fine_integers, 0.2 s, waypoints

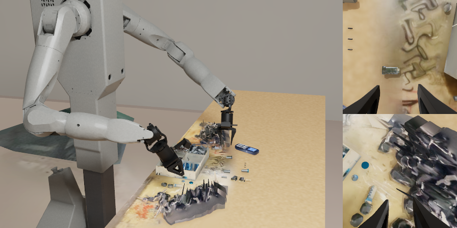R 561 -265 109, 45 34 -82, 60 -80 0, 29. L 644 148 79, 9 -33 -94, -98 -19 -3, 45. Base. Camera 1058 -1594 874, -35 87 -34, 93 37 0
56066,-26497,10878,-26827,-9022,-8312,2907,64422,14828,7938,22421,-18637,4225,4521,0,0,0

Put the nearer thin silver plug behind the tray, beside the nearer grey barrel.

56050,-26509,10858,-26817,-9043,-8317,2912,60577,16180,6618,22624,-18402,3844,4497,-13,2,-3
